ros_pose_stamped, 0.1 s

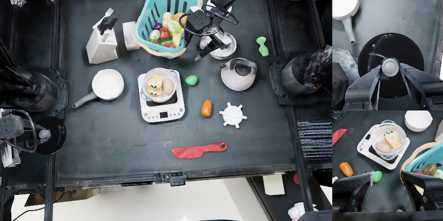R 64 -71 165, -35 51 -79, 82 57 0, 48. L -162 391 147, 14 -57 -81, -97 -25 1, 26. Camera -266 26 828, 22 -1 -98, -7 -100 -1
right_pose: {position: {x: 0.0636, y: -0.0711, z: 0.1650}, orientation: {x: -0.439, y: -0.837, z: -0.152, w: 0.289}}
right_gripper: {position: 0.0484}
left_pose: {position: {x: -0.1618, y: 0.3911, z: 0.1468}, orientation: {x: 0.753, y: -0.581, z: 0.241, w: 0.192}}
left_gripper: {position: 0.0264}

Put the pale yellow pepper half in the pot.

right_pose: {position: {x: 0.0778, y: -0.0857, z: 0.1681}, orientation: {x: -0.452, y: -0.830, z: -0.158, w: 0.286}}
right_gripper: {position: 0.0473}
left_pose: {position: {x: -0.1494, y: 0.3602, z: 0.1493}, orientation: {x: 0.760, y: -0.574, z: 0.236, w: 0.192}}
left_gripper: {position: 0.0103}
